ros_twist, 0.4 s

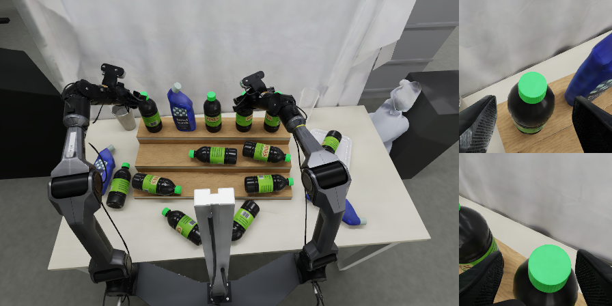R 530 -121 306, 72 42 -56, 51 -86 1, 61. L 518 258 346, 65 -36 -67, -47 -88 0, 63. Camera -159 -22 976, 56 -4 -83, -6 -100 0

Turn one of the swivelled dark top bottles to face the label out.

right_twist: {linear: {x: 0.008, y: -0.014, z: 0.003}, angular: {x: 0.02, y: 0.00, z: 0.23}}
right_gripper: {position: 0.062}
left_twist: {linear: {x: 0.000, y: 0.000, z: 0.000}, angular: {x: 0.00, y: 0.00, z: 0.00}}
left_gripper: {position: 0.063}
